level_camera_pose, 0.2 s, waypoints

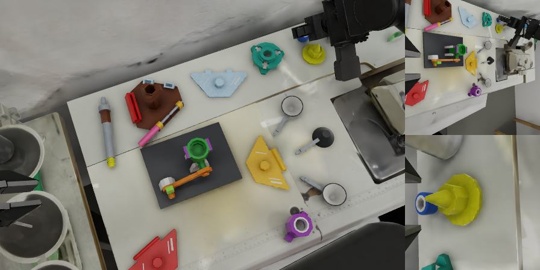R 261 760 561, -16 86 49, -95 0 -32, 53. L -228 465 87, 68 70 22, 31 0 -95, 21. Camera 799, 0 94 35, 100 0 0
R565690390484586549405500468053 L443616272568570522531500405021

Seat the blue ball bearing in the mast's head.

R565691390484586549405500468054 L443616272568570522531500405022
